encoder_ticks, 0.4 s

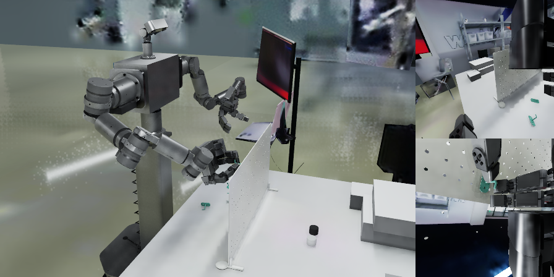R joints 165 -65 -27 57 -159 -61 -54, 479 -141 330, 98 15 14, 21 -79 -58, 13, tips -109 -57 137, -101 -70 134, -77 -84 132, -51 -80 42, -35 -101 42. L joints -92 -60 -142 82 -97 -146 -18, 338 444 340, 92 0 -39, 14 -94 32, 168, tips -105 4 160, -204 187 112, -182 211 113, -47 84 41, -29 104 40. Camera 898 -1679 1015, -32 88 -34, 94 34 0
3924,1311,1741,2697,234,1359,1438,13,-109,-57,137,-101,-70,134,-77,-84,132,-51,-80,42,-35,-101,42,1001,1371,428,2977,942,391,1847,168,-105,4,160,-204,187,112,-182,211,113,-47,84,41,-29,104,40

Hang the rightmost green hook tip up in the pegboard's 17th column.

3923,1302,1740,2674,235,1346,1447,11,-109,-57,137,-101,-70,134,-77,-84,132,-51,-80,42,-35,-101,41,1001,1371,428,2977,942,391,1847,168,-105,4,160,-204,187,112,-182,211,113,-47,84,40,-29,104,39
